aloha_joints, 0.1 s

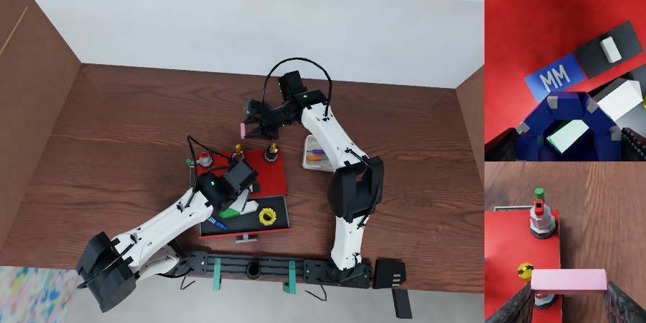R joints 22 122 109 -56 -50 -66, 396 52 198, -7 80 -60, 99 11 2, 45. L joints -45 73 53 -54 -7 -25, 205 87 136, 29 -10 -95, -30 -95 0, 54. Camera -15 52 931, 38 1 -92, 7 -100 1
[-0.793, 1.267, 0.922, -0.937, -0.120, -0.430, 0.55, 0.392, 2.131, 1.900, -0.978, -0.880, -1.147, 0.46]

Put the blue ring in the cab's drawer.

[-0.964, 1.311, 0.914, -0.963, -0.233, -0.779, 0.14, 0.392, 2.131, 1.900, -0.978, -0.880, -1.147, 0.00]
